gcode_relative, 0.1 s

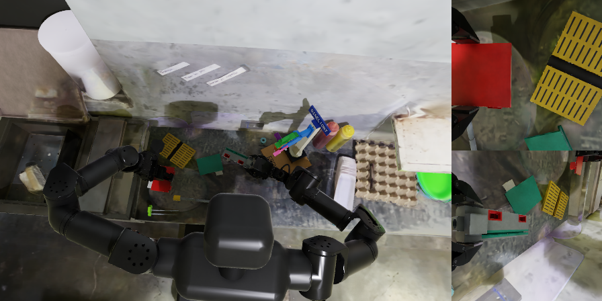R 422 -66 90, 43 68 -60, 90 -36 23, 48. L 312 326 78, -3 -16 -99, -9 -98 16, 84. Camera 37 29 1284, 34 2 -94, 8 -100 1

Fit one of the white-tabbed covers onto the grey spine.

T1 G91 G1 X0.0 Y0.0 Z0.0 A0.0 B0.0 C0.0 S3.4
T2 G91 G1 X0.0 Y0.0 Z0.0 A0.0 B0.0 C0.0 S76.7
